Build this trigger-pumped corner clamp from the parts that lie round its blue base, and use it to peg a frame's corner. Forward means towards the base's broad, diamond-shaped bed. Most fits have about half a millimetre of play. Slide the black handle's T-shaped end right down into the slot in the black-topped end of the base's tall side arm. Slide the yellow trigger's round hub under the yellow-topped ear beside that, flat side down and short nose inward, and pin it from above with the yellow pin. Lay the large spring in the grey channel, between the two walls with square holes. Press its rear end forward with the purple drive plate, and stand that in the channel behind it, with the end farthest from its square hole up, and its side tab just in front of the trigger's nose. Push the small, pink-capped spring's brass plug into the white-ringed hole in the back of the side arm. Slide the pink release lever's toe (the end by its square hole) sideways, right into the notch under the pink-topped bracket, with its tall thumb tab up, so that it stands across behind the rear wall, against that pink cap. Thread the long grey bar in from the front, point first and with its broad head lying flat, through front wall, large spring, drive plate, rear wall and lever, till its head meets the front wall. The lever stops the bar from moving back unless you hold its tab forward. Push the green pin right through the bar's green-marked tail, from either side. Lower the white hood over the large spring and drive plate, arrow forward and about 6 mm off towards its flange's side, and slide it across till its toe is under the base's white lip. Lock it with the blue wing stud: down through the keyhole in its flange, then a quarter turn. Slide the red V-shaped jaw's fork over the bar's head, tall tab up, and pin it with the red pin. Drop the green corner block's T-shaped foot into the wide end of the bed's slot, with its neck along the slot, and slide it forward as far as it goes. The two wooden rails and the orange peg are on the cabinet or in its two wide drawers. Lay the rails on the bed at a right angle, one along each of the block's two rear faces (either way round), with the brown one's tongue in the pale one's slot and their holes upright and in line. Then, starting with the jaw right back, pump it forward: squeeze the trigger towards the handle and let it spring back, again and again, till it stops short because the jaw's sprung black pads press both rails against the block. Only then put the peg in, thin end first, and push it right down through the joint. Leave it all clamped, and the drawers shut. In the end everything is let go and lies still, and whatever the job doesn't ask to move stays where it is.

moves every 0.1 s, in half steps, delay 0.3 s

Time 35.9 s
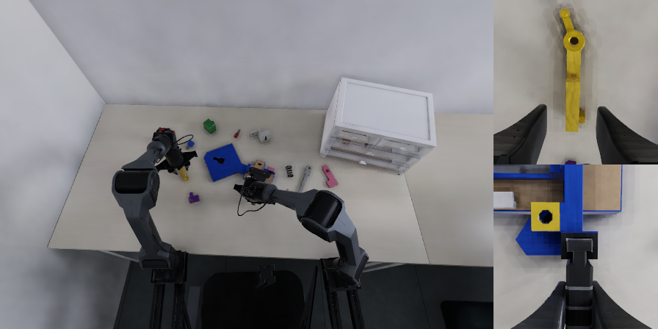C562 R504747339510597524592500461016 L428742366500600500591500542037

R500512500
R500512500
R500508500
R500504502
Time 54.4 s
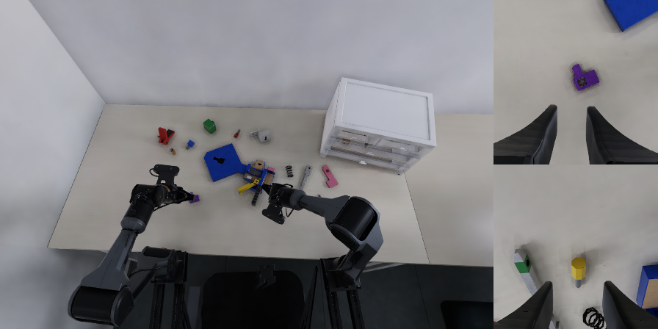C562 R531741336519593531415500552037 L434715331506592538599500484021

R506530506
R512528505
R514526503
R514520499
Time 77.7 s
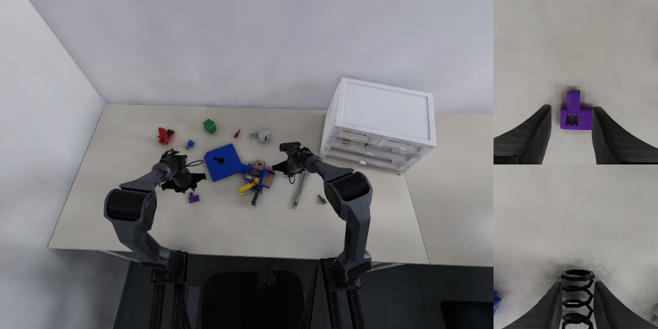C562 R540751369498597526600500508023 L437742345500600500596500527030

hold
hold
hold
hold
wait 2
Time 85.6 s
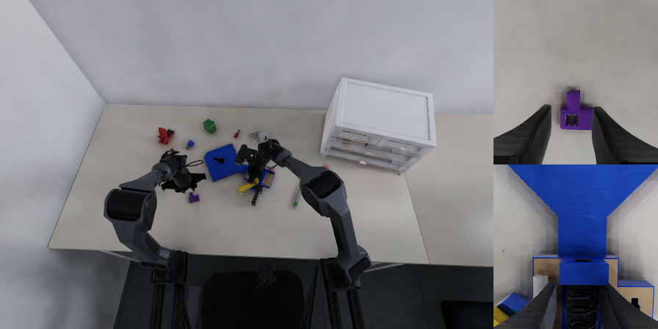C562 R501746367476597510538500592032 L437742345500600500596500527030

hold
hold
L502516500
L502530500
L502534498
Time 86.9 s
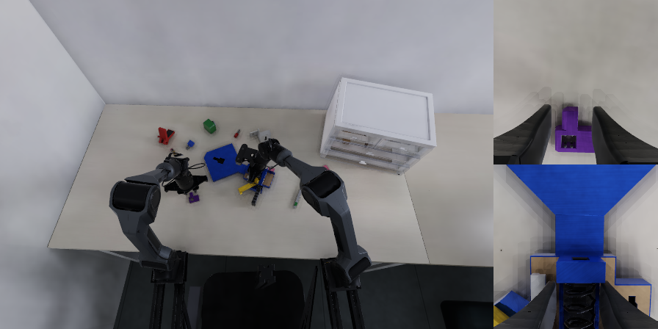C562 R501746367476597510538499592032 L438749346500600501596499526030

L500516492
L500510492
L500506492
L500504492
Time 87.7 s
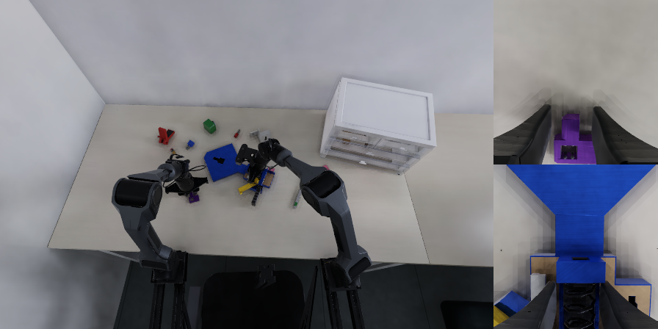C562 R501746367476597510538499592032 L438752345500600501596500526030

hold
L500500502500500500475
L500500500500500500475
L500500500500500500488
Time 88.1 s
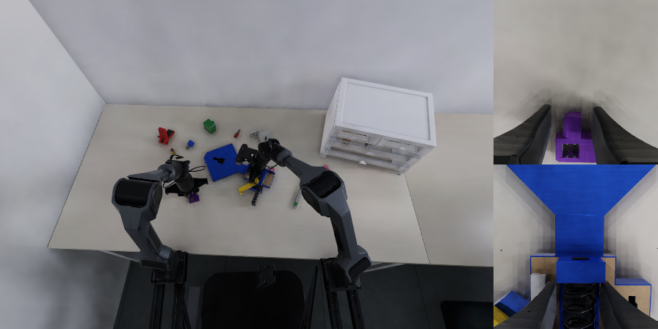C562 R501746367476597510538499592032 L438753345500600500597500526030

L500500502500500500493
L500500500500500500493
L500500502500500500493
L500500500
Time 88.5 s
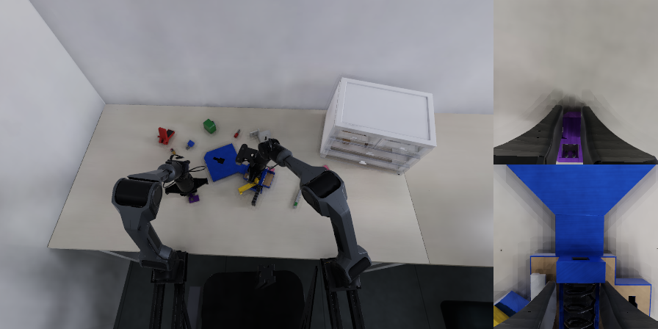C562 R501746367476597510538499592032 L438753345500600500597500526013

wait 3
R506478498
R512456495498502502500
R510452492494510508500
R503454490491520514500
R493468486485528521500
R487482481479534523500
R485488479475538523500
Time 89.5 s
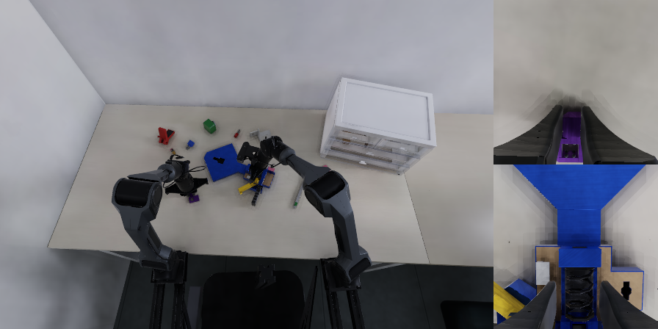C562 R503741366476597509540501591032 L438753345500600500597500526013

R485488479473540525500
R483484483473540525505
R483482485473538525505
R483480487473538525500
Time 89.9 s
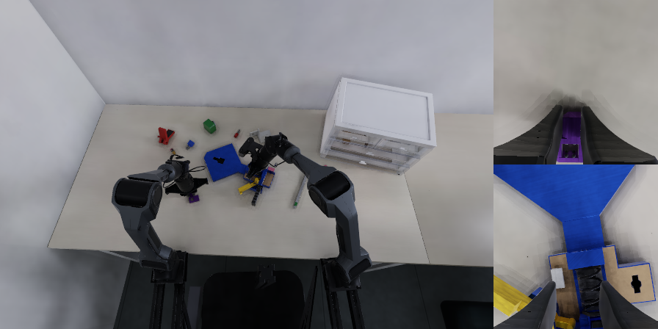C562 R501738365466594506556515582032 L438753345500600500597500526013

R483478489473538525500
R484476491473538525500
R486476493473538525500
R486474495473538525505
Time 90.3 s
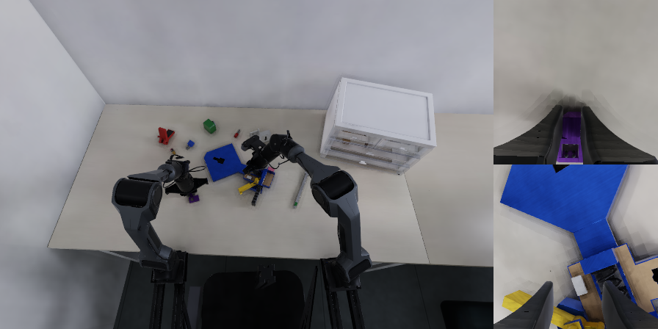C562 R498735363455589502569533564036 L438753345500600500597500526013

R486474497473538525505
R486472501473538525500 L500476500
R486470503473538525500 L500452500
R488468507473538525500 L514432509512502495490
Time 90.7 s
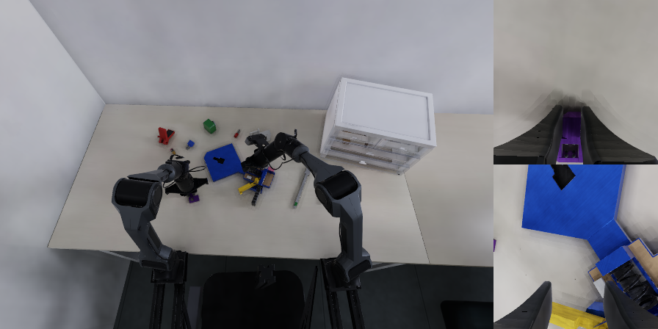C562 R496731363444583501575550543040 L438753345500600500597500526013

R490468508473538525500 L527422517524502491490
R493468510475534523505 L550442534531504484490
R495470510477532521505 L566466541533504480490
R496476508481526519500 L566484541529504483490
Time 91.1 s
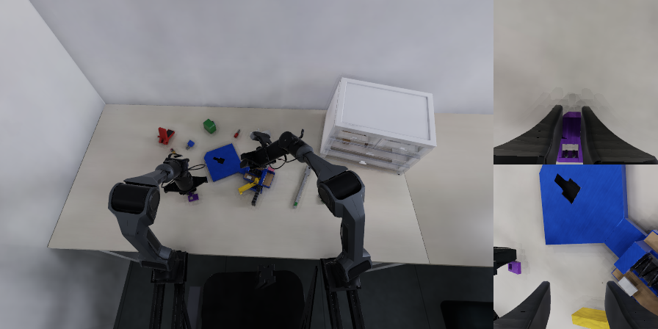C562 R493727364434575502574565518041 L438747345501600502597499525013

R496476508481526519500 L570484546533504482490
R497474510479526519500 L573480550535502480490
R499476510481524517500 L564480545531502482490
R499474512481526519500 L564474547533500482490
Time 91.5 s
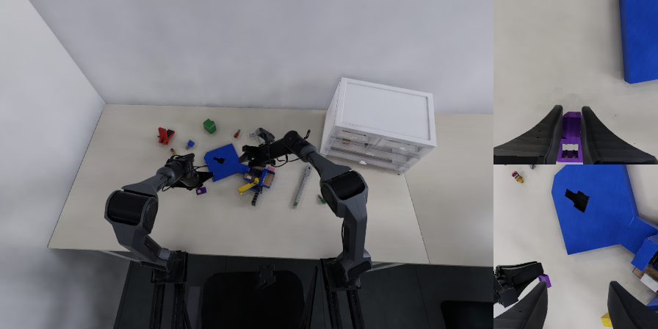C562 R492722365427568505568573498045 L448742351510598518597487520013

R501472512479528521500 L567472549537498480490
R501476512483524517500 L556476541531498484490
R503474516481526519500 L554470543535496484490
R503470520477528521500 L558462545539494484490
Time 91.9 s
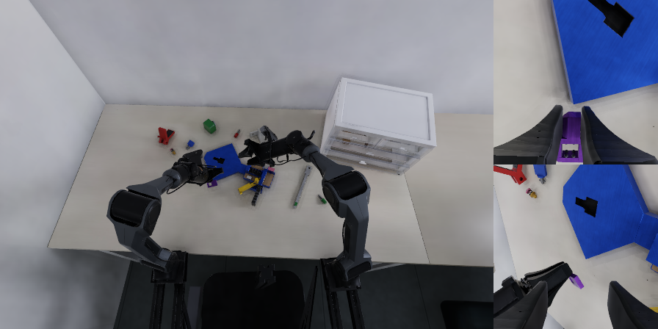C562 R492719367422562508559578481045 L459740358519592534596475515013

R505478516483522517500 L544468538531494486490
R505486510491514510500 L540460538533490488490
R502494504496508504500 L540454540539488486490
L540444540545484488490
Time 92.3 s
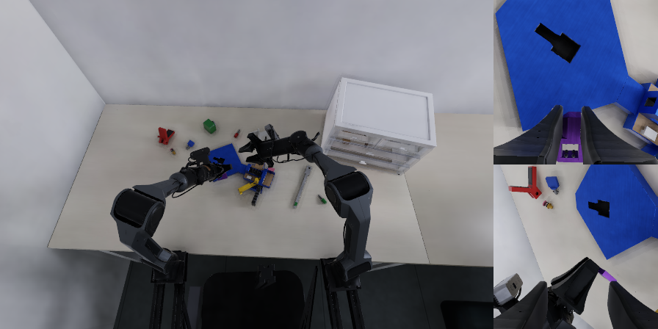C562 R492715370417555513548581465045 L469736364526582551593465509013

L532440538548482490490
L517454529534486494490
L505456522532484496490
L499458516530482498490
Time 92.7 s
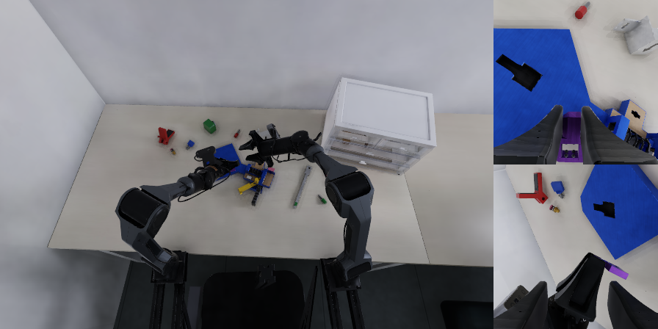C562 R492714371416553514544581461045 L476730370528568567591458505013

L499456514530482498490
L495466512522486499490
L492470508518488499490
L490474506518488499490
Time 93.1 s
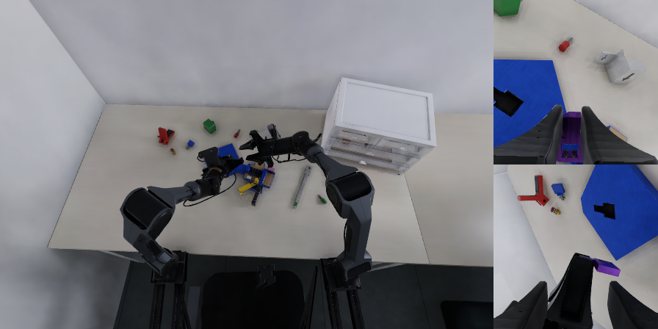C562 R492713371416553516543581460045 L479724373523555580590456504013

L490472505518488501490
L488472505518488501490
L488472505518488501490
L488474503516488501490
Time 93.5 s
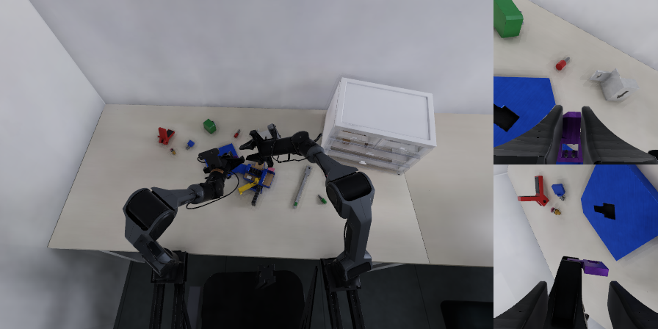C562 R492713371416553516543581460045 L478720374519548586590456505013

L490478503512490499490
L492484502508494500490
L494488502506496500490
L494490502
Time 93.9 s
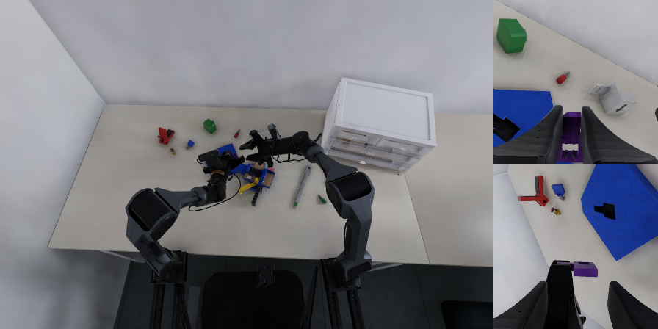C562 R492713371416553516543581460045 L477717375514541590590457506013

L496492502
L494492502
L496492502
L498496502
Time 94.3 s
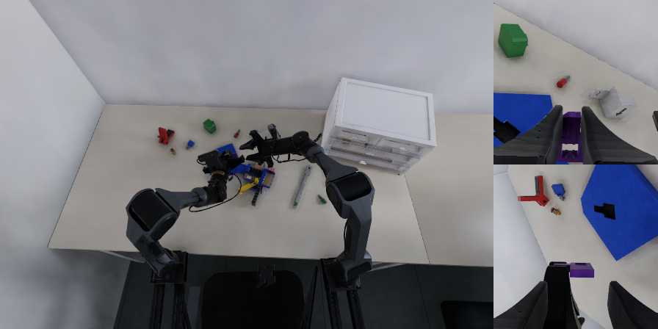C562 R492713371416553516543581460045 L477717375513540591590457506013

hold
hold
hold
hold
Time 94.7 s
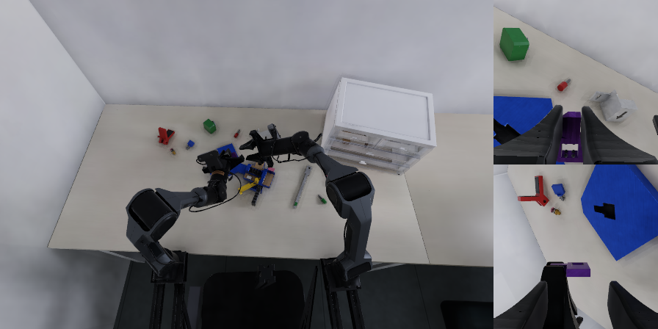C562 R492713371416553516543581460045 L477716375512538592590457507013

R486508501500498502500
R474514501
R472518501500498504500
R472520505
R476518509
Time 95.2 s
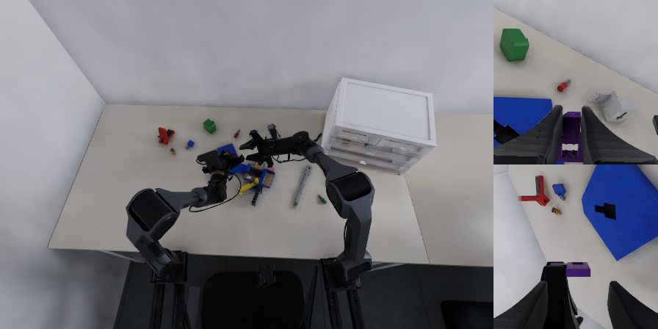C562 R492713371416552516543581460045 L477716375512538592590457507013

R481514511
R487510511
R487510511
R484512509
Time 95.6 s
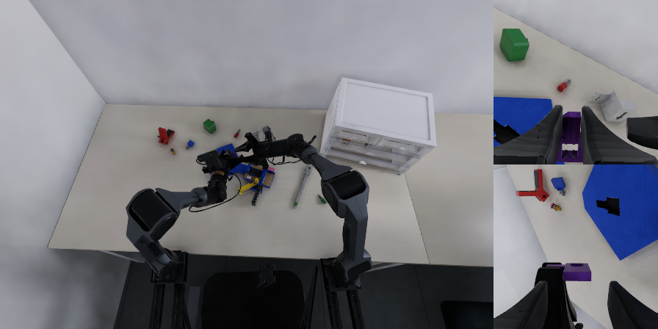C562 R487716370415551515542581460045 L477716375512538592590457507013

R482514509
R482514509
R488510509
R492506508
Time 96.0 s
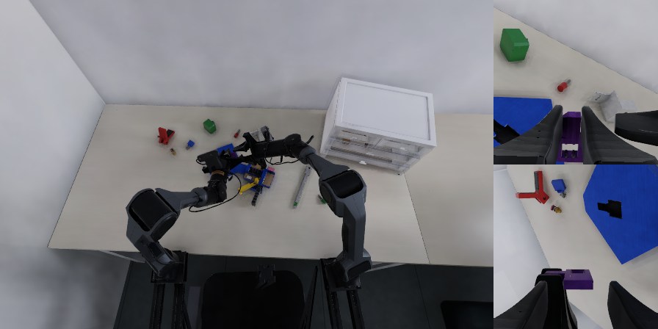C562 R486717371415551515542582460045 L477716375512538592590457507013

R496504506
R496504506
R496506506
R496506506
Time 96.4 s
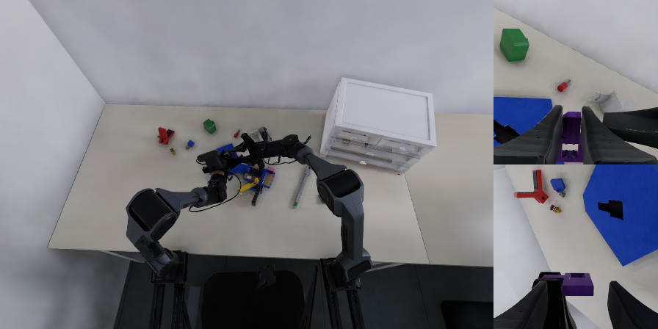C562 R484718371415551515542582460045 L477716375512538592590457507013

R498504506
R498502504
hold
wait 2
R500500500500500500466
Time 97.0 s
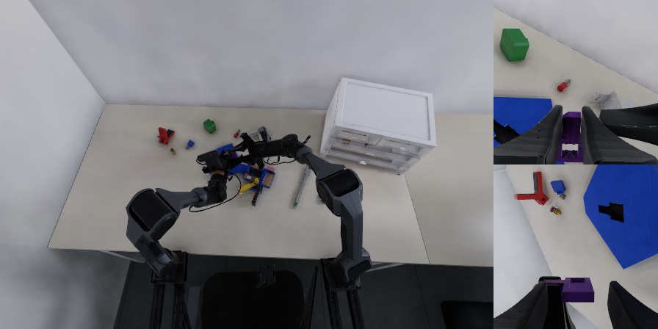C562 R484719372415551515542582460045 L477716375512538592590457507013

R500500498500500500466
R500500498500500500480
R500500500500500500489
R500500500500500500489
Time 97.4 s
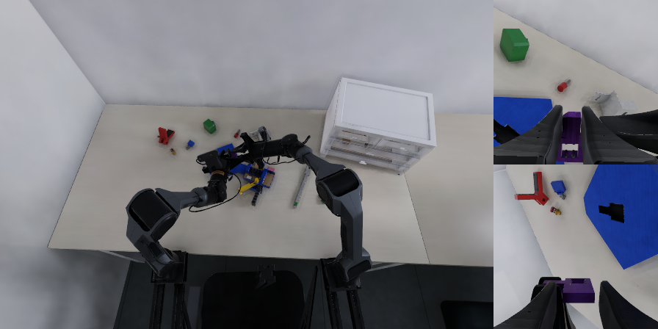C562 R484719372415551515542582461028 L477716375512538592590457507013

R500500500500500500489
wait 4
L500500500500500500514
L500500500500500500512
L500500500500500500508
hold
hold
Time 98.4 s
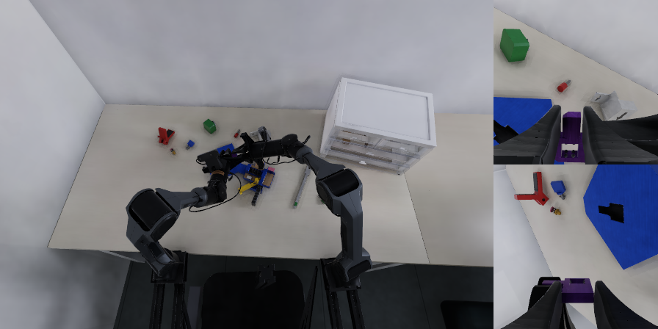C562 R484719372415551515542582461024 L477716375512538592590457507020

hold
L499494484
L497490472
L494486466
L489490475
L487494479
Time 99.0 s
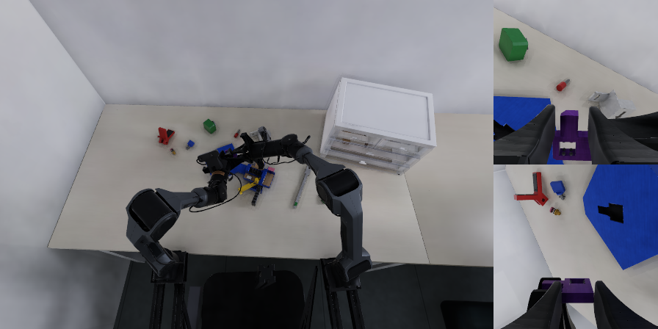C562 R484719372415551515542582460024 L477716374512538592590456506024

L489494481
L489494479
L491494478
L489494479
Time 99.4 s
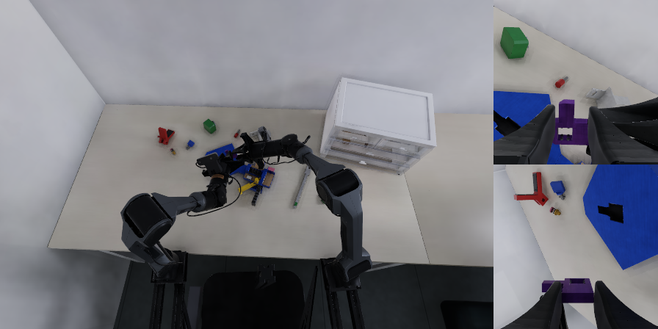C562 R484719372415551515542582460024 L477714370513538592589456506024

L489494479
L489496485
L489498489
L492498492
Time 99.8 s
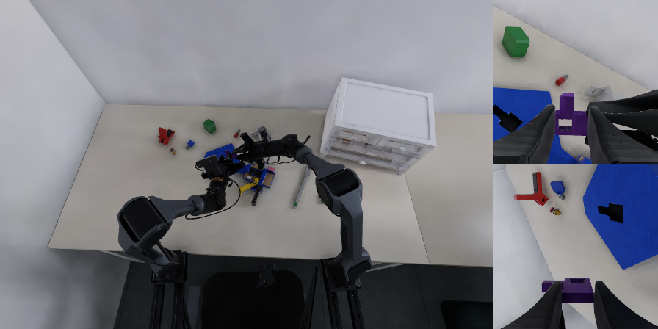C562 R484719372415551515542582460024 L477713368513538592589456506024

L492500494
L492500496
L492500496
L494500496
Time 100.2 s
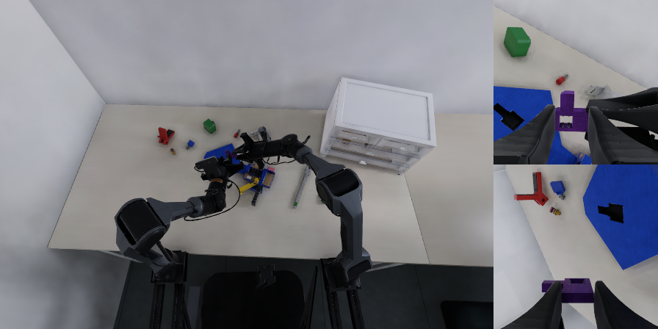C562 R484719372415551515542582460024 L477712366512538592589456506024

L496500498
hold
hold
hold
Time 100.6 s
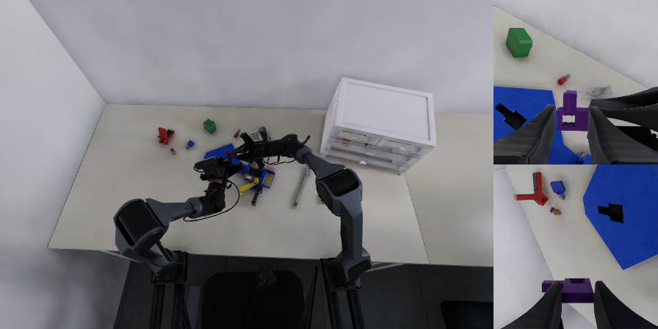C562 R484719372415551515542582460024 L476712366512538592590456506024

R504502494508494496490 L481490479496506492500
R505506490513486489490 L462480460491510484500
R509508488519482485490 L451476448489514479500
R513510483523476481490 L457484444483518477500
R513506481527470481490 L465494442479520477500
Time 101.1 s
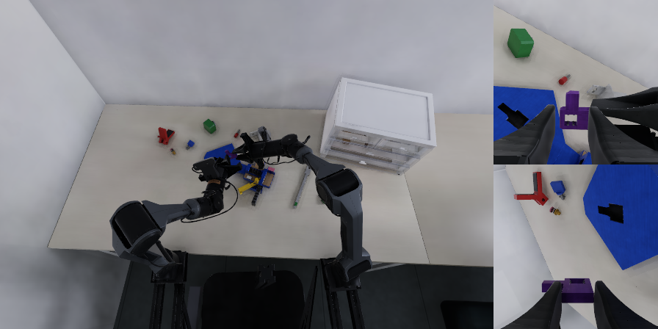C562 R484719372416552515543582462024 L474711364514538591589455506024

R515504481531468478490 L495502474473520483500
R517502481533466478490 L522504507469520488500
R517500483529468481490 L536508544468516494500
R515498485525472483490 L538510568468512498500
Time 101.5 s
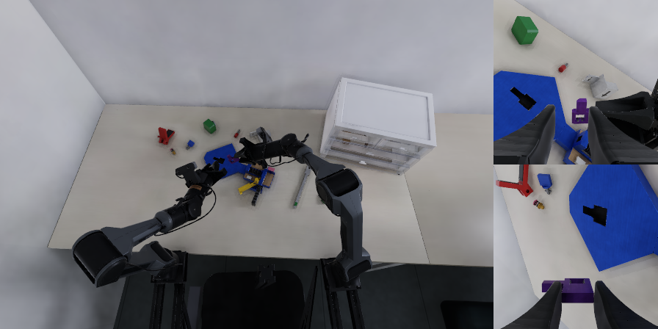C562 R486723370420559511556580477024 L466707355526543587583444503024

R515498487521474485490 L532520578468510502500
R517498489521474485490 L514530579466508506505
R518498491521474485490 L498536578464504508505
R518498491521476485490 L488538575464502508500
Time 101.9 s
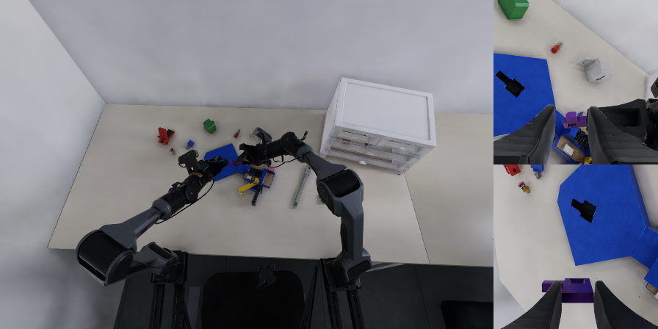C562 R489724368425565508565576496024 L470707360534553578580440506024

R520498493521476485490 L471542568466496510500
R520498495521476485490 L457546564467496512500
R520498495519476483490 L451548561467494512500
R522498495519476483490 L441548555469492512500
